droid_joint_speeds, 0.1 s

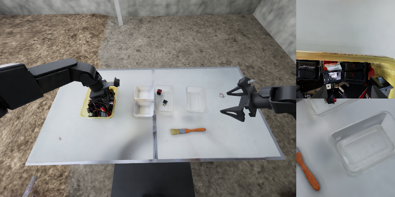R joints 1 47 3 -95 -49 52 52, 455 -299 195, 34 54 -77, 85 -53 -1, 99. L joints 54 -41 -82 66 60 -55 -56, 509 238 110, -21 -22 -95, -96 -15 25, 41. Torso joints 40. Base. Camera 220 27 640, 49 1 -87, 0 -100 -1

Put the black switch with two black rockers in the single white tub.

[0.00, 0.00, 0.00, 0.00, 0.00, 0.00, 0.00, 0.01, -0.03, 0.02, -0.01, 0.02, -0.07, 0.04, -0.01, 0.57, 0.000, 0.000, 0.000, 0.00]
